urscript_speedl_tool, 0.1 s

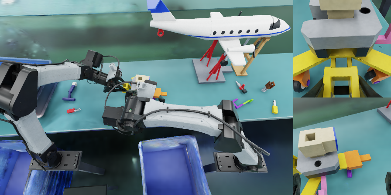R -1 530 312, 20 48 86, 97 4 -25, 98. L -114 625 416, 86 50 -8, -9 0 -100, 32. Camera 714, -1 87 49, 100 1 0

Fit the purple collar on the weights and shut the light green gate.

speedl(in_tool([0.008, 0.082, 0.057, -0.21, -0.05, 0.04]), a=5) # right
rq_move(1) # right
speedl(in_tool([0.000, 0.000, 0.000, 0.00, 0.00, 0.00]), a=5) # left
rq_move(203) # left
